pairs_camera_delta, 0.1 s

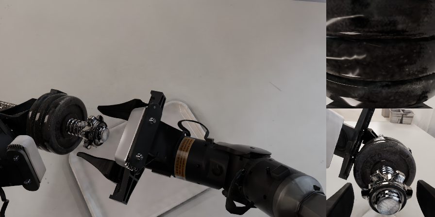R -96 37 516, -91 -19 38, 33 -88 34, 68. L -209 7 575, 41 -59 70, 9 79 61, 23. Camera 647, 0 -48 -88

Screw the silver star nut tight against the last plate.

R: position x=+0 y=-1 z=+2 rotation rx=+32.1 ry=+7.3 rz=-12.7 grip=-1 | L: position x=+6 y=-18 z=-24 rotation rx=+5.4 ry=+4.4 rz=-1.5 grip=-23
